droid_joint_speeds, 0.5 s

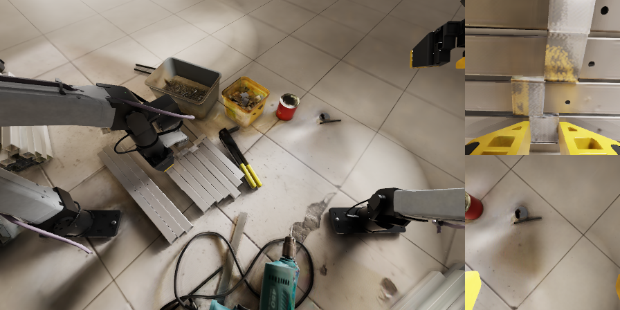R joints -13 76 99 -84 -5 -10, 267 -448 317, 49 -2 -87, -3 -100 1, 94. L joints -49 94 55 -52 1 -5, 175 200 35, -1 1 -100, -69 -72 0, 18. Camera -77 -4 552, 47 -2 -88, -1 -100 2

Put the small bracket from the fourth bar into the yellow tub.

[0.00, 0.00, 0.00, 0.00, 0.00, 0.00, 0.00, -0.01, -0.26, 0.09, -0.03, -0.02, 0.01, 0.86]
